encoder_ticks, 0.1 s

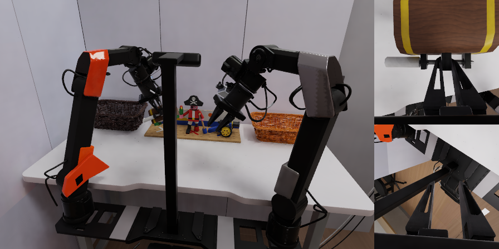R joints 47 83 -87 68 26 33, 114 -107 219, -7 57 -82, 29 -77 -57, 31. L joints -30 107 -111 65 -7 -42, 327 122 184, 29 -34 -90, 15 -91 39, 12. Camera -556 -117 520, 90 13 -41, 14 -99 1
2577,2995,1057,2824,2340,2425,31,1703,3270,790,2789,1973,1566,12

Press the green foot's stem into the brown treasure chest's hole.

2577,2995,1057,2824,2340,2425,31,1731,3298,745,2795,2046,1608,0
